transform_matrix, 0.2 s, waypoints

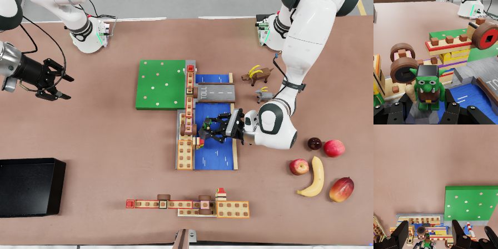R 462 -404 333, -1 48 -88, -100 0 1, 68. L 525 118 97, -33 -80 -50, -93 37 4, 51. Camera 855 34 1047, -33 -1 -94, 0 100 -2
right matrix: -0.006 -1.000 -0.009 0.462 -0.880 0.001 0.476 -0.404 -0.476 0.011 -0.880 0.333; gripper: 0.068
left matrix: -0.157 -0.929 -0.334 0.525 -0.480 0.368 -0.796 0.118 0.863 0.036 -0.504 0.097; gripper: 0.051

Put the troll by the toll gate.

right matrix: -0.006 -1.000 -0.009 0.462 -0.880 0.001 0.475 -0.404 -0.475 0.011 -0.880 0.333
left matrix: -0.169 -0.930 -0.327 0.533 -0.473 0.367 -0.801 0.113 0.865 0.019 -0.502 0.090; gripper: 0.010
